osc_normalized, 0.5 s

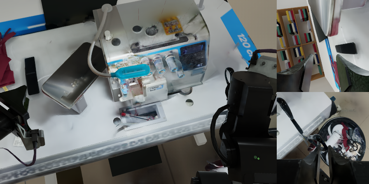R 141 -385 229, 50 -70 -52, -67 -69 27, 14. L 383 152 122, 61 -73 -32, -21 24 -95, 45. Camera -28 -64 779, 45 -13 -88, -27 -96 0

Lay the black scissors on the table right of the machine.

[0.080, -0.201, -0.089, 0.254, -0.312, -0.435, 1.00, 0.000, 0.000, 0.000, 0.000, 0.000, 0.000, -0.02]
